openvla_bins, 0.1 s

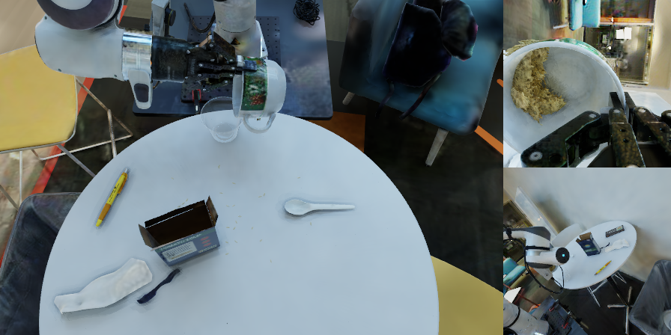R -5 -183 668, 97 4 23, 22 -46 -86, 6. Camera 725, 0 -45 -89

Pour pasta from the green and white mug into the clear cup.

128 128 128 128 128 127 0
